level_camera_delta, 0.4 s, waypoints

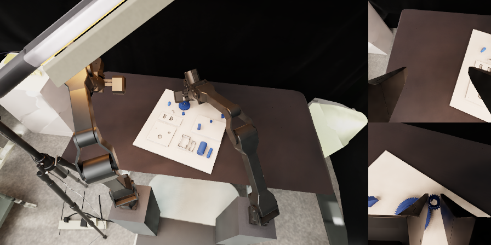R 56 781 699, -14 77 63, 98 0 21, 12. L -282 564 532, -1 81 59, 100 0 1, 79. Camera 848, 2 83 56, 100 -3 0

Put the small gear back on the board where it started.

R552501439500487499488 L500500500500500500501
